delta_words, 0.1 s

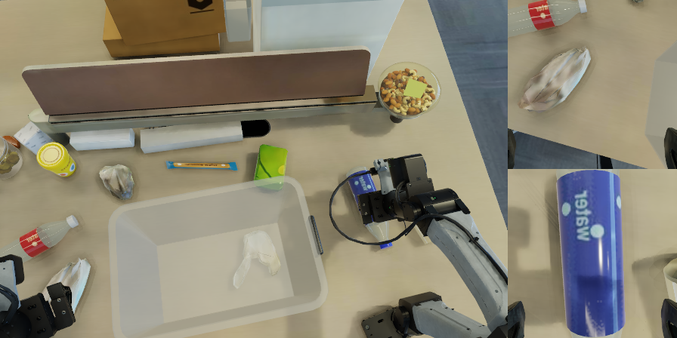R 302 850 276, -6 94 35, 98 -2 21, 90. L -362 649 34, -17 89 43, 94 1 35, 98. Camera 951, 0 92 39, 100 0 0

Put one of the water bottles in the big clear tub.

R right 2 down 8 away 1 tipnear 1 ccw 2 tipleft 1 close 1 L right 0
